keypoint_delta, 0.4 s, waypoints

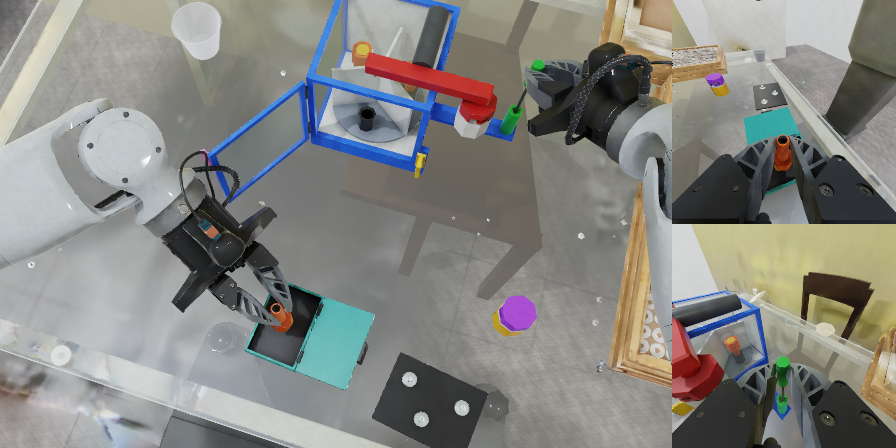R 247 681 437, -41 49 77, 89 2 46, 14. L -69 746 159, 61 58 -55, -67 0 -75, 14. Camera 834, 0 94 34, 100 0 0

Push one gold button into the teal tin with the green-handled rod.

R499532500512502504488502492 L500500500509500510491500490
